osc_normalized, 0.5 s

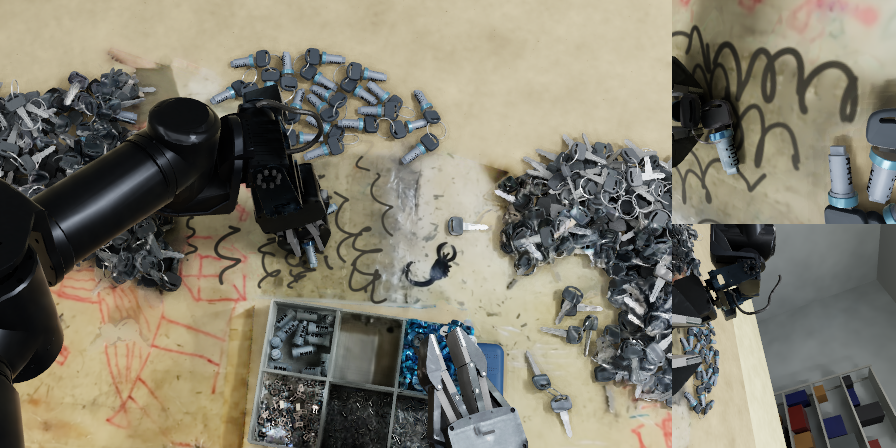R 269 -90 200, 94 35 -3, 32 -89 -32, 23. L 419 66 20, -26 -21 -94, 28 -95 14, 25. Camera 154 14 1073, 26 1 -96, 5 -100 0

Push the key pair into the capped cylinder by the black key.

[0.000, 0.000, 0.000, 0.000, 0.000, 0.000, 0.56, 0.002, -0.004, 0.005, -0.004, -0.004, 0.002, 0.28]
